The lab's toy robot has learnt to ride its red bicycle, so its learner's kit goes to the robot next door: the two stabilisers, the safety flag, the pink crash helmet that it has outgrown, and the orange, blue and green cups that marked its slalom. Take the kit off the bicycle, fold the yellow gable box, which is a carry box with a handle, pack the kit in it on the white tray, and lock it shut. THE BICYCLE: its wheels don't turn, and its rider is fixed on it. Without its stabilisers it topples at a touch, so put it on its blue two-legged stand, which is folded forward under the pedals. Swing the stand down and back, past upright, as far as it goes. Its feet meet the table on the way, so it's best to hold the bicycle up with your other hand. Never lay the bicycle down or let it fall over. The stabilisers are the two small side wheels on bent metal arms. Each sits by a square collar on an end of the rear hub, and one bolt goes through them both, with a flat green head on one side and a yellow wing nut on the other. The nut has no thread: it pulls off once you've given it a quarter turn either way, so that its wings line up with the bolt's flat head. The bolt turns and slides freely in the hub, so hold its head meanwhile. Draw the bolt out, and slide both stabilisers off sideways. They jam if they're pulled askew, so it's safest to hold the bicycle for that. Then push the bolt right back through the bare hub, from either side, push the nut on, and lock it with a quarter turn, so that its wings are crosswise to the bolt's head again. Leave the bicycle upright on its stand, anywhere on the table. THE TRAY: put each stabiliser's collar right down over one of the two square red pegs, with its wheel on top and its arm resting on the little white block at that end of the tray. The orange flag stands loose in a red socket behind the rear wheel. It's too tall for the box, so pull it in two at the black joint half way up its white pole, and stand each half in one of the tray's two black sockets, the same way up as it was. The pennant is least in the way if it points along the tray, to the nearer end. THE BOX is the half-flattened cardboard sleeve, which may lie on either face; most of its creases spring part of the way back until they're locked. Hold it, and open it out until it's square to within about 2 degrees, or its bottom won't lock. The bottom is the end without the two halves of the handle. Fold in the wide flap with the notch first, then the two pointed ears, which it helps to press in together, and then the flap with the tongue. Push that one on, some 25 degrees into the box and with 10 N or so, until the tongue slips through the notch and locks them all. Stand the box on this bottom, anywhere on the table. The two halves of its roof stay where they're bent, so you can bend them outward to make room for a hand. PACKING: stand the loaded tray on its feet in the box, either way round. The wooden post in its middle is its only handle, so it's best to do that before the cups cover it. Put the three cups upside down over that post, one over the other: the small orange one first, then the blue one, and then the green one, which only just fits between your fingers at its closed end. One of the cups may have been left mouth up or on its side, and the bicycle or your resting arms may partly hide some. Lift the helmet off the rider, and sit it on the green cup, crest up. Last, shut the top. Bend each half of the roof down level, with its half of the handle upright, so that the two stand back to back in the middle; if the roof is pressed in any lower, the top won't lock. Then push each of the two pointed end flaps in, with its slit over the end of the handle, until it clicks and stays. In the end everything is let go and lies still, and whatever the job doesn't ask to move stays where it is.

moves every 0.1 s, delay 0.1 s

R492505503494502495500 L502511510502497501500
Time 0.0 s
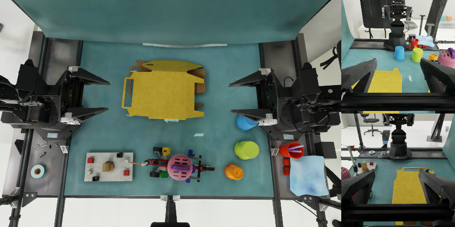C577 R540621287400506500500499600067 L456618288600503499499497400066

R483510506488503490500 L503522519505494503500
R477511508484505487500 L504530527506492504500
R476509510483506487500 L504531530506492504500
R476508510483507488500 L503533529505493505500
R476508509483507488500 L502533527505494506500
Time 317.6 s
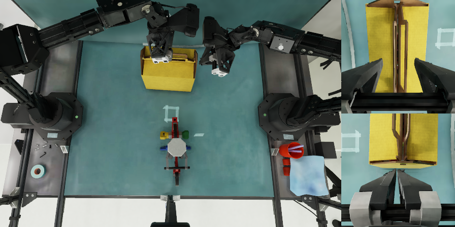C577 R526653330447584502504500600000 L497642334527596498493500400048

hold
L499501501
L499503503
L499513503
L499524502
L498533500
L499536498
L498526498
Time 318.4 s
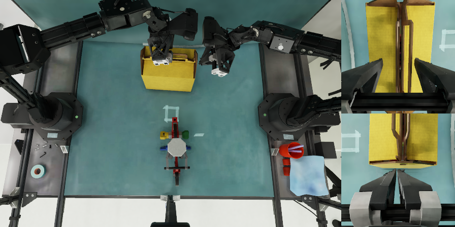C577 R526653330447584502504500600000 L497650336529596499494501400048

L498515498
L498511497
L497513498
L497516498
L498517498
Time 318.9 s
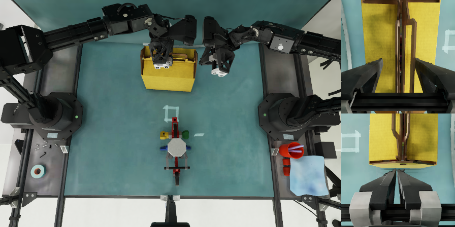C577 R526653330447584502504501600000 L497654336529596499494501400048

L498513498500501502464
L497509498500501502464
L497507498499500501477
L498506498499500501495
L498505497
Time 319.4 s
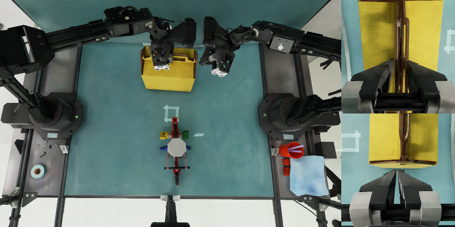C577 R526653330447585502505501600000 L498656336528596499493501400013

L497505498
L498504498
L499503499
L499502499
L500501499500500500516
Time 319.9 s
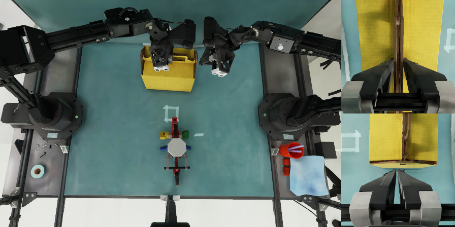C577 R526653330447585502505501600000 L497657335528596498493500400012

L500500500500500500516
L500500500500500500510
hold
L500500500
hold
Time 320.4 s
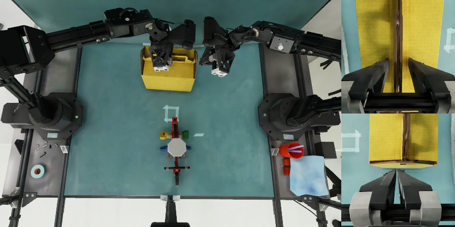C577 R526653330447585502505501600000 L497658335527596498493500400028

hold
L500477500
L500455500
L498454501501501498500
L494461501501501496500
L482467502501500493500
L470469504501500490500
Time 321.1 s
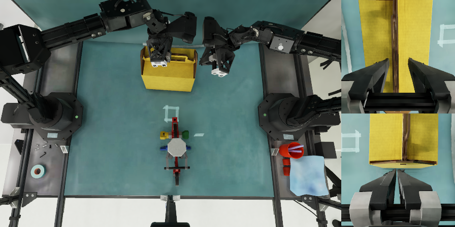C577 R526653330447585502505501600000 L495648334526596497492499400028

L462472506501499489500
L471479504501499492500
L470488500500499492500
L466495496499500490500
L461496495499500488500
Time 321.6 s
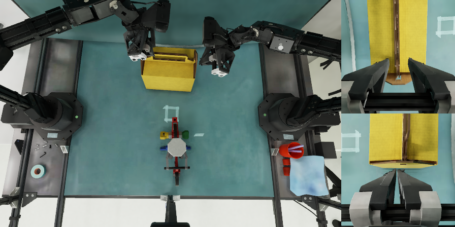C577 R526653330447585502505501600000 L481641335537593496491500400028

L470495500500498491500
L475501499500498492472
L478508496501499493472
L481508497501499494485
L488510498500498495500
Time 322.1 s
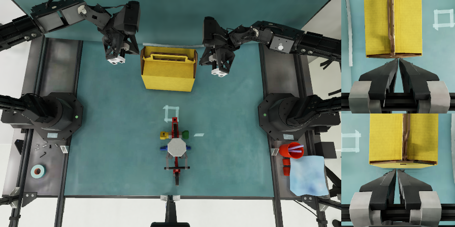C577 R526653330447585502505501600000 L469642334548587497491501400000

L494512498499498496500
L498513497499499496500
L498510497500499497500
L499508498
L499507499500499497500
